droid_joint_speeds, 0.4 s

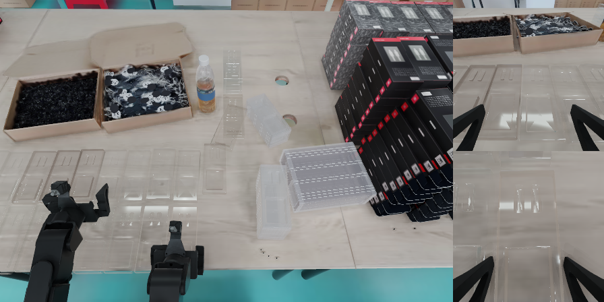R joints 6 0 46 -107 18 -44 74, 297 -27 19, 57 -3 -82, -3 -100 1, 80. L joints -4 -5 2 105 5 0 -33, 448 233 84, 93 1 -36, 1 -100 -1, 99. Camera 137 -130 764, 53 -2 -85, -2 -100 2

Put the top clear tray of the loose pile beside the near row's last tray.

[-0.03, -0.01, 0.01, -0.07, 0.09, 0.02, 0.13, 0.17, 0.00, 0.00, 0.00, 0.00, 0.00, 0.00, 0.00, 0.01]
